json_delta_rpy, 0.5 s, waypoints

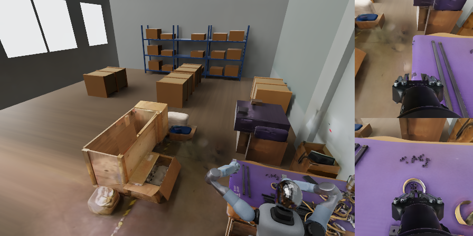R 667 -162 12, 57 5 -82, 8 -100 0, 10. L 623 311 115, 57 -1 -82, 1 -100 1, 42. Camera -922 442 1565, 84 27 -47, 31 -95 0

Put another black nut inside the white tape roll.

{"right": {"position": {"x": 0.7, "y": 0.0, "z": 0.4}, "grip": 0.21}, "left": {"grip": 0.41}}
